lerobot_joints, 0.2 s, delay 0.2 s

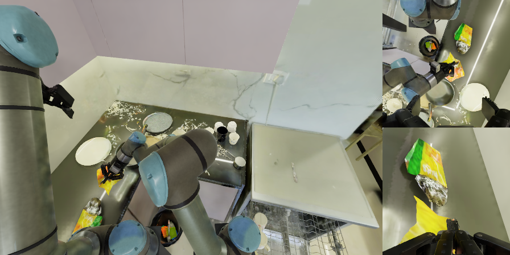R joints 127 -60 106 -147 -41 51, 284 426 108, -36 68 -64, 29 74 61, 1. L joints 93 -111 67 -53 -89 0, 250 367 599, 12 4 -99, -7 100 3, 88. Camera -126 -28 935, 68 -1 -74, -3 -100 -2
{"right_j1.pos": 127.1, "right_j2.pos": -59.7, "right_j3.pos": 106.3, "right_j4.pos": -146.9, "right_j5.pos": -41.3, "right_j6.pos": 51.4, "right_grip.pos": 1, "left_j1.pos": 93.4, "left_j2.pos": -111.4, "left_j3.pos": 66.6, "left_j4.pos": -53.0, "left_j5.pos": -88.5, "left_j6.pos": 0.4, "left_grip.pos": 100}

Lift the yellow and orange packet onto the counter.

{"right_j1.pos": 127.4, "right_j2.pos": -47.8, "right_j3.pos": 101.0, "right_j4.pos": -155.3, "right_j5.pos": -34.5, "right_j6.pos": 51.7, "right_grip.pos": 0, "left_j1.pos": 93.4, "left_j2.pos": -111.4, "left_j3.pos": 66.6, "left_j4.pos": -53.0, "left_j5.pos": -88.5, "left_j6.pos": 0.4, "left_grip.pos": 100}
